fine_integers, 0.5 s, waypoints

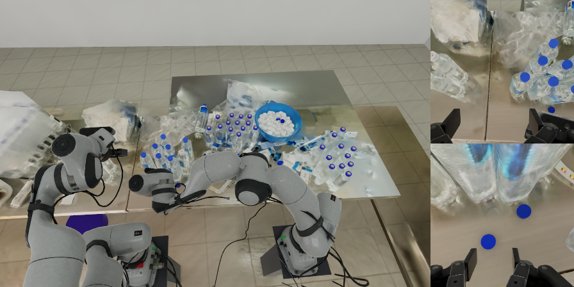R 298 286 79, 30 -10 -95, -25 -97 2, 50. L 349 439 393, 45 0 -89, 0 -100 0, 90. Camera -200 24 1236, 56 -3 -83, -8 -100 -1
29815,28589,7931,30150,-3822,4795,4995,34858,43876,39314,-30529,64,-7311,8960

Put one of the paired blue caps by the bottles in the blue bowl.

30318,29746,6630,30277,-3864,5340,4944,34856,43874,39315,-30529,65,-7310,8960
